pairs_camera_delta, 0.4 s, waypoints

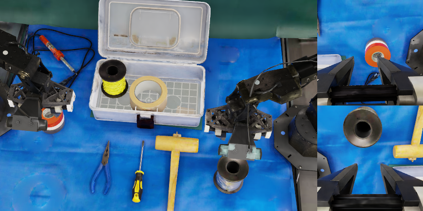R 182 80 1160, -2 51 86, -99 -10 4, 35. L -280 20 1201, 0 51 86, -100 -8 4, 32. Camera 1200, 0 -52 -85

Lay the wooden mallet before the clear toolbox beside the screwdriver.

R: position x=+0 y=+2 z=-1 rotation rx=-0.1 ry=+0.2 rz=-0.5 grip=+1 | L: position x=+0 y=+0 z=+0 grip=+1
